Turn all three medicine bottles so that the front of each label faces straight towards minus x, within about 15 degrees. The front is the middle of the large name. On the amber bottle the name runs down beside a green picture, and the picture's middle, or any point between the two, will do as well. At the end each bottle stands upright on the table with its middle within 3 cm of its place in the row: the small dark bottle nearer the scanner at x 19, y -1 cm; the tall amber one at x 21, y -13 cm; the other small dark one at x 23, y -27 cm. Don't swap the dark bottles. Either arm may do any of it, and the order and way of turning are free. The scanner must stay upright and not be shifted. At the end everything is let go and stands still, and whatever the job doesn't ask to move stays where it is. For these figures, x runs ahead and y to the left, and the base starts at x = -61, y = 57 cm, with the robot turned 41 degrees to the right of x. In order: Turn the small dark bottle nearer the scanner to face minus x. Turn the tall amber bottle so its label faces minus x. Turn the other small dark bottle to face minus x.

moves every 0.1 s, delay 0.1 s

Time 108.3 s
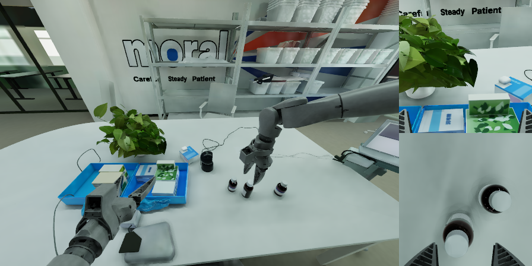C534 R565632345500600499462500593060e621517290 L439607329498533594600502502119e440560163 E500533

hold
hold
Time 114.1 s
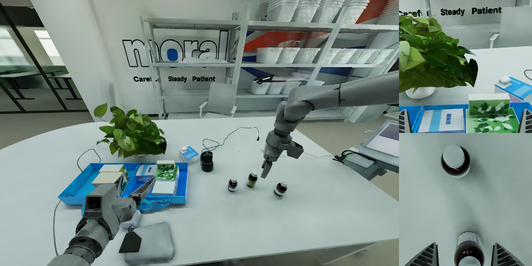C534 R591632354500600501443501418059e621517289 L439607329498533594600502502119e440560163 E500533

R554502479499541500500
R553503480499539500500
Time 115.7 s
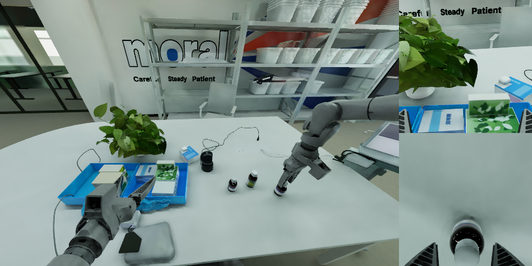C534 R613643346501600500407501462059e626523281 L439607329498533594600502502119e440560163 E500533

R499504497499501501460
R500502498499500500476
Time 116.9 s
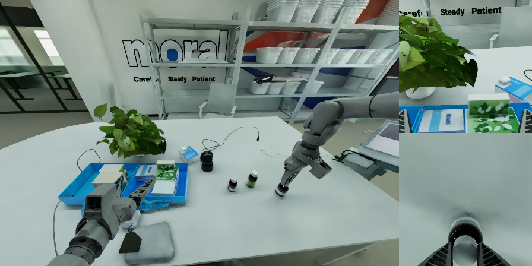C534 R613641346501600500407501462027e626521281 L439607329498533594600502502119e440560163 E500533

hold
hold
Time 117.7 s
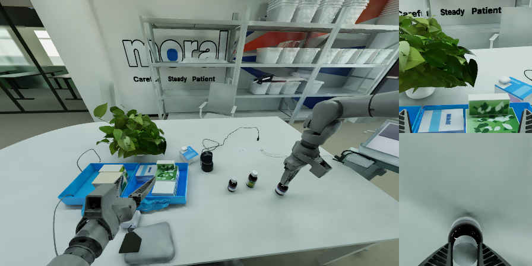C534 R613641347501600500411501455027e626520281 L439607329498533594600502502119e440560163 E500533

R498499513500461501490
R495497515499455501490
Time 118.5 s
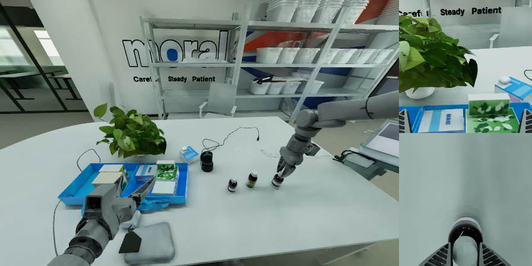C534 R613640359501600501510501401027e625515283 L439607329498533594600502502119e440560163 E500533

R499507510499454500490
R499507506499466500507
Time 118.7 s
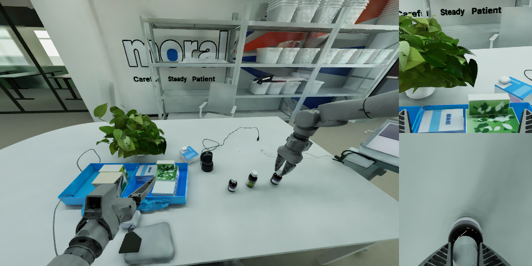C534 R612640362500600502543501410027e623516285 L439607329498533594600502502119e440560163 E500533

R499506503498478500500e489498517
R500507501499489500508e491496513
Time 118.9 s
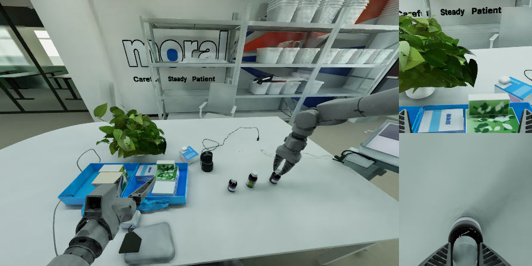C534 R612641363500600501561501421027e622517288 L439607329498533594600502502119e440560163 E500533

R501507500499496499500
R502506498499499500533
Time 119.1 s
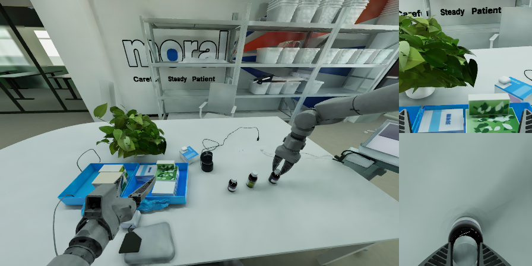C534 R612642363499600501566501425028e620516291 L439607329498533594600502502119e440560163 E500533

R501505498499500500533
R500503498500500500519
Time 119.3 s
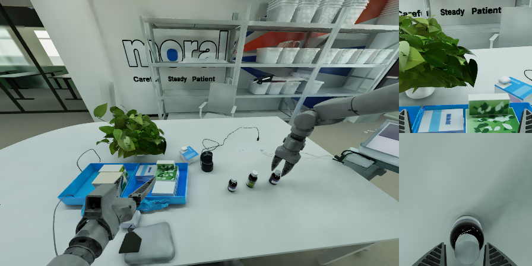C534 R612643363500600500566500425057e620516291 L439607329498533594600502502119e440560163 E500533

R500502499
R501502500
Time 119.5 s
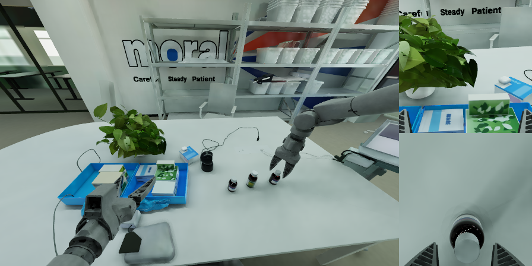C534 R611643363499600500566501425060e620516291 L439607329498533594600502502119e440560163 E500533

R503501500
R502501500
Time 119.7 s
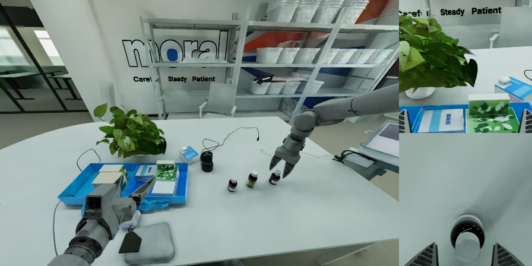C534 R611643363499600501566501425060e620516291 L439607329498533594600502502119e440560163 E500533

R501502499
hold
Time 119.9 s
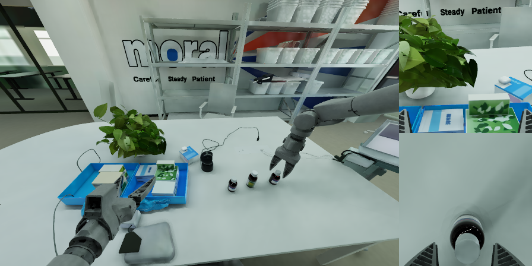C534 R612643363499600501566501425060e620516291 L439607329498533594600502502119e440560163 E500533

hold
hold
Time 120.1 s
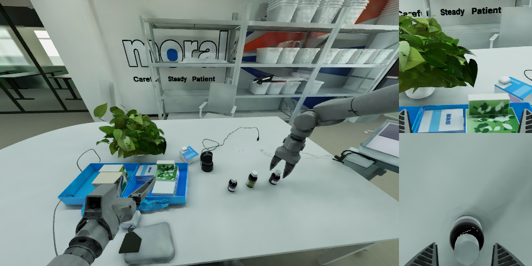C534 R612643363500600501566501425060e620516291 L439607329498533594600502502119e440560163 E500533

R500484500
R500466500
R498452495
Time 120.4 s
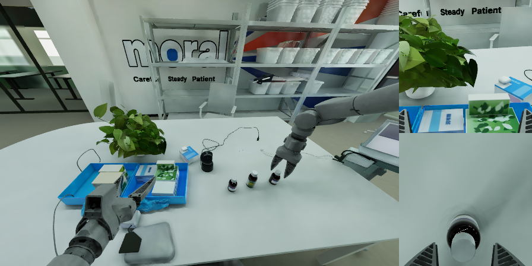C534 R612640362500600500566500425060e620515290 L439607329498533594600502502119e440560163 E500533

R498447488
R497462484
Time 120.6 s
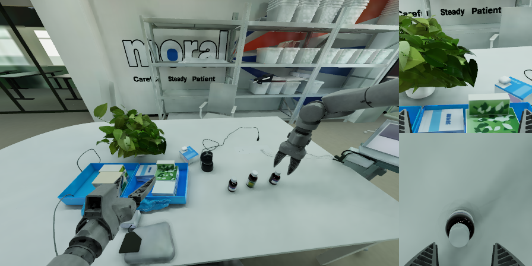C534 R613631360501600499566499425060e622510286 L439607329498533594600502502119e440560163 E500533

R496479483e507481477
R498491489e503488488
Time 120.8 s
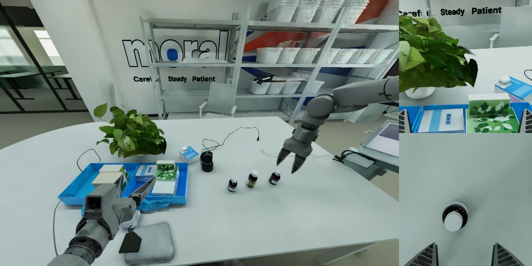C534 R613625354500600499566499425060e624506280 L439607329498533594600502502119e440560163 E500533

R497492502
R499496504
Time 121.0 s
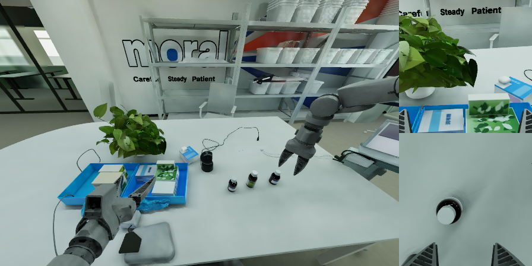C534 R612624354500600500566500425060e624504279 L439607329498533594600502502119e440560163 E500533

R499498502
R499498502
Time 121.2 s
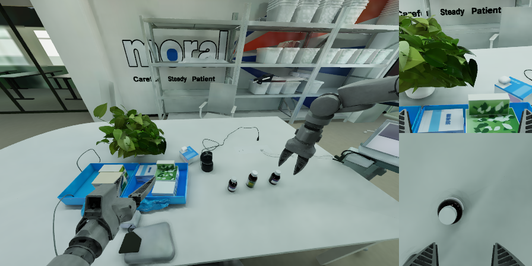C534 R612624354500600500566500425060e624504279 L439607329498533594600502502119e440560163 E500533

R499498502
R499499502
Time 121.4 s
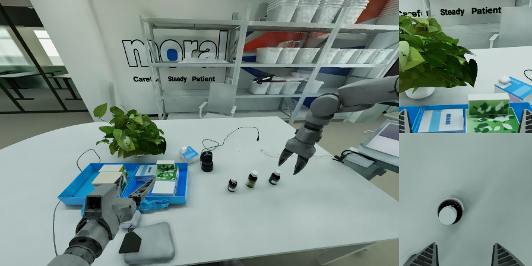C534 R612624354500600500566500425060e624504279 L439607329498533594600502502119e440560163 E500533

R499499501
hold
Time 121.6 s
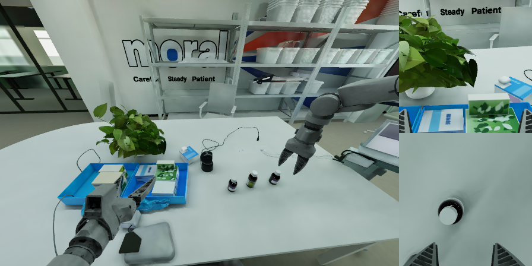C534 R612624354500600500566500425060e624504279 L439607329498533594600502502119e440560163 E500533

hold
hold
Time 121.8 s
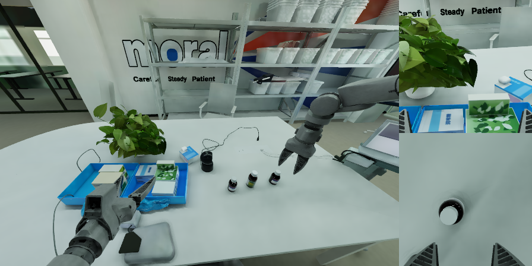C534 R612623354500600500566501425060e624504279 L439607329498533594600502502119e440560163 E500533

hold
hold
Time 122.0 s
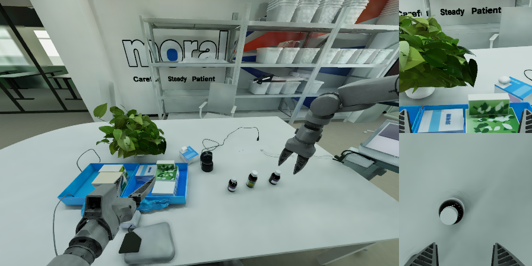C534 R612623354500600500566501425060e624504279 L439607329498533594600502502119e440560163 E500533

hold
hold
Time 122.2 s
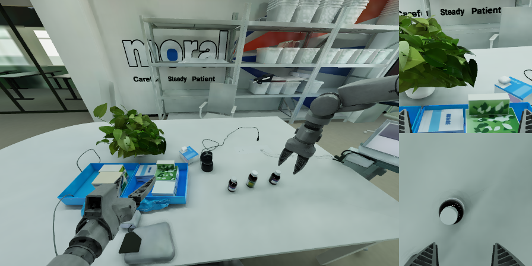C534 R612623354500600500566501425060e624504279 L439607329498533594600502502119e440560163 E500533

done
